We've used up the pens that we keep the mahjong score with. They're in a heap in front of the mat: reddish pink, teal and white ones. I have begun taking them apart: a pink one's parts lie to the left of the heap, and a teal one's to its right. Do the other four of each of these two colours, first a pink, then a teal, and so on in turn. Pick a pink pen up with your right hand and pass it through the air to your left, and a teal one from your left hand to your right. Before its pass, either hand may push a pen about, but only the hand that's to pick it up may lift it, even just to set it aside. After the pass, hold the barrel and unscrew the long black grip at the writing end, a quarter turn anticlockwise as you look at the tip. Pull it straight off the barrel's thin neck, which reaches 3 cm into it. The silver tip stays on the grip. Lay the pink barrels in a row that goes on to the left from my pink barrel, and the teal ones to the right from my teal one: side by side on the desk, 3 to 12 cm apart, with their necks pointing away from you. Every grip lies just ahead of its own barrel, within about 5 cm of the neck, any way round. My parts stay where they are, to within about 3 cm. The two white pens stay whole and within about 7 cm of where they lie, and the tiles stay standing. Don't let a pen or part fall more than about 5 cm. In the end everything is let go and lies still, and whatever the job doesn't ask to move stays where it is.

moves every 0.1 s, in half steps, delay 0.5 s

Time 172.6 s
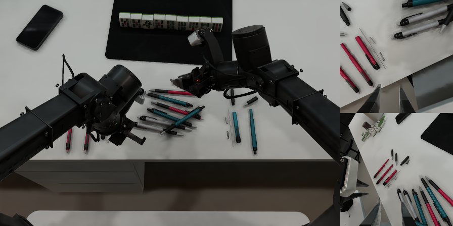C568 R505672336415551513547563562026 L470688314500599512585507448023

R574478474475492506500 L555506509493524500500
R547488475481494505500 L537504503495518501500
R546486474480492507500 L537506503493518500500
R552480475480492507500 L541510505493520500500
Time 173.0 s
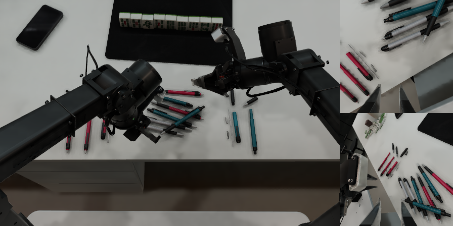C568 R519669334414551507546570554029 L480689317500600510578506437023

R561480475477496507500 L545512506493522500500
R547482475480496507500 L536508502493518500500
R519484479489496507500 L531508502494516499500
R502488485493496508500 L528510503496516500500
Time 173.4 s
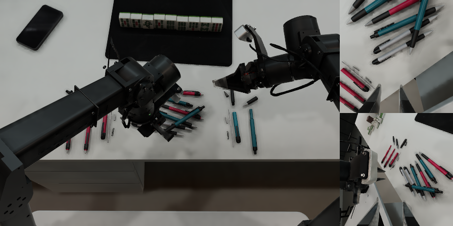C568 R528667333414551500545575549030 L487690319499600507571506430023

R494488490496498507500 L528510500496514500500
R495490492496500507500 L522508499496512500500
R495490492496500507500 L517506498496510500500
R495490492496500507500 L515504497496510500500
